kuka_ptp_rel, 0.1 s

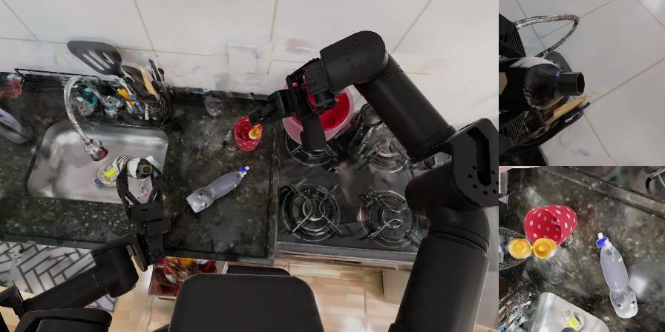R joints -95 -25 85 -61 43 -71 29, 532 -17 347, 10 44 -89, -43 83 36, 27. L joints 13 57 -41 -117 6 0 76, 402 313 278, 94 28 19, 34 -80 -50, 59. Camera 153 8 1036, 34 -2 -94, 7 -100 4

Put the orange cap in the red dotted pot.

R: PTP_REL {A1 -0.48, A2 3.45, A3 1.09, A4 0.10, A5 8.97, A6 0.35, A7 -3.69}
R: GRIP(0.0)
L: PTP_REL {A1 4.63, A2 0.43, A3 4.43, A4 2.77, A5 0.75, A6 -6.89, A7 -1.83}
L: GRIP(18.0)
